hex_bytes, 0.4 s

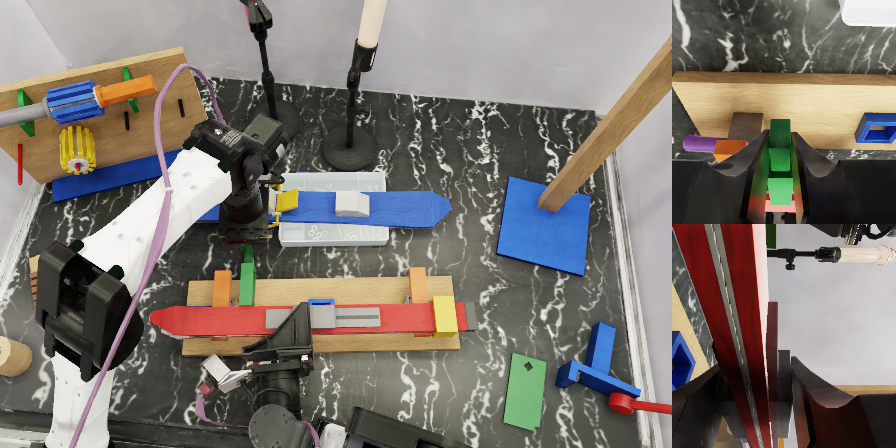R -45 790 201, -10 5 99, 0 -100 5, 42. L -132 791 310, -2 100 -1, 100 2 2, 14. Camera 893, 1 91 41, 100 -1 0

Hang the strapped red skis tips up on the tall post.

8018008008008007FFFFF7FD7FF7F98037F6802FFF
